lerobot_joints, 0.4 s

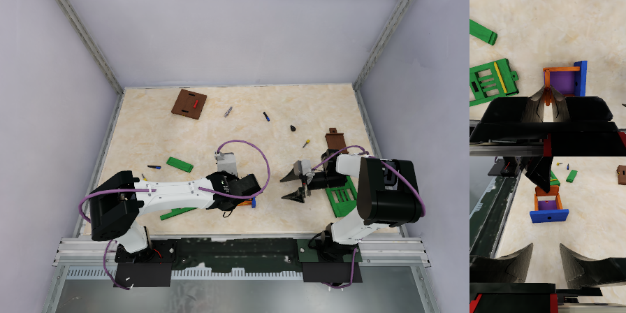R joints -5 92 36 -49 -72 -106, 200 -170 64, 0 96 -29, 100 0 0, 59. L joints -69 98 61 -38 -41 -69, 202 26 67, 67 5 -74, 10 -100 1, 10. Camera -108 -19 862, 48 3 -88, 0 -100 -3
{"right_j1.pos": -4.8, "right_j2.pos": 91.9, "right_j3.pos": 36.5, "right_j4.pos": -48.9, "right_j5.pos": -71.9, "right_j6.pos": -106.4, "right_grip.pos": 68, "left_j1.pos": -69.2, "left_j2.pos": 98.1, "left_j3.pos": 60.9, "left_j4.pos": -38.3, "left_j5.pos": -41.4, "left_j6.pos": -68.7, "left_grip.pos": 11}

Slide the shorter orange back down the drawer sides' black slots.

{"right_j1.pos": -4.8, "right_j2.pos": 91.9, "right_j3.pos": 36.5, "right_j4.pos": -48.9, "right_j5.pos": -71.9, "right_j6.pos": -106.4, "right_grip.pos": 68, "left_j1.pos": -69.3, "left_j2.pos": 99.8, "left_j3.pos": 61.2, "left_j4.pos": -39.0, "left_j5.pos": -41.5, "left_j6.pos": -68.9, "left_grip.pos": 0}
